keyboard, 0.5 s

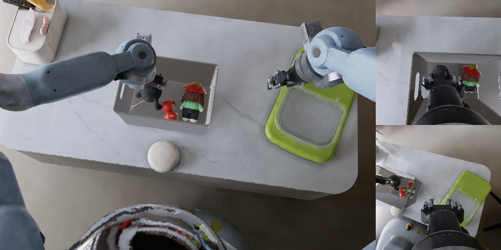R 254 880 385, -11 98 18, 98 8 17, 55. L -114 1021 443, 2 98 19, 99 0 -13, 66. Camera 1078, 0 96 30, 100 0 0

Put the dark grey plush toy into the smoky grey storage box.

L> f8 w1 z16
